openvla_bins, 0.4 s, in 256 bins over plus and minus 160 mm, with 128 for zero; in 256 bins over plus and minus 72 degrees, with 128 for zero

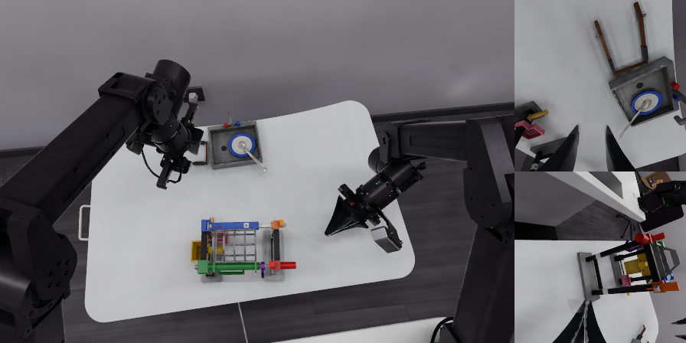R 144 116 651, -73 66 19, -59 -46 -66, 0. L -133 -25 678, 14 32 94, 31 -91 27, 23. Camera 743, 0 -37 -93

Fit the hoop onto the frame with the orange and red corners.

128 128 128 128 128 128 0 94 120 175 120 126 99 67
